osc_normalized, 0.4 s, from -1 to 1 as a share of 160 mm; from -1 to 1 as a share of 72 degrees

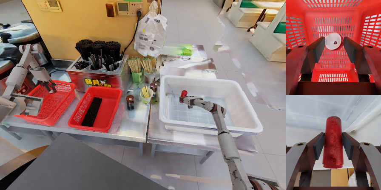R 828 46 82, 64 41 -65, -54 84 -1, 36. L 449 906 119, 1 1 -100, 22 -98 0, 40. Base. Head 26 47. Camera 107 27 804, 62 30 -73, 43 -90 1

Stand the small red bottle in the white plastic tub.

[0.000, 0.003, -0.127, 0.000, 0.000, 0.000, 1.00, -0.004, -0.016, -0.439, -0.007, 0.003, -0.001, 1.00, 0.000, 0.000, 0.000, 0.000, 0.000]
